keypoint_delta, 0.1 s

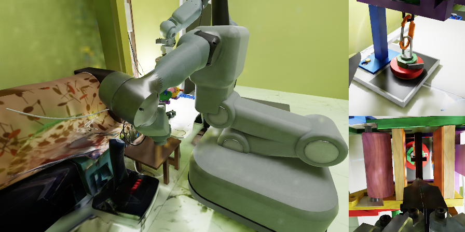R -66 290 1041, -10 98 -14, -85 -2 53, 0. L -70 424 890, -2 14 99, 100 -2 2, 101. Camera 567, 0 46 89, 100 1 0

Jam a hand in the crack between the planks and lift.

R494502497500500499500500499 L500500500504500500495501499
